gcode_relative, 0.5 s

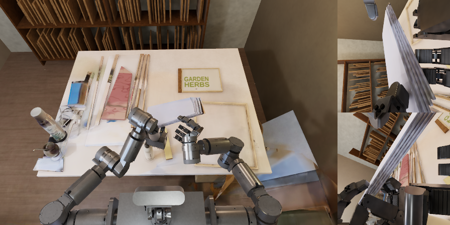R 472 -90 346, 79 62 4, 6 -14 99, 101, tips -61 -38 150, -90 -151 147, -68 -174 144, -6 -90 64. L 467 32 353, 100 -6 2, 0 -42 -91, 27, tips -55 89 121, -59 121 117, -32 136 121, -11 105 32. Camera -82 -39 1335, 54 0 -84, -1 -100 -1

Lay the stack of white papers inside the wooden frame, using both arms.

T1 G91 G1 X39.0 Y20.6 Z-5.1 A-0.9 B0.8 C2.1 S47.9
T1 M100 (thumb) 0.4 -22.6 -9.5
T1 M100 (index) 18.4 31.0 -8.6
T1 M100 (middle) 18.7 32.8 -6.3
T2 G91 G1 X0.0 Y0.0 Z0.0 A0.1 B0.0 C0.3 S0.0
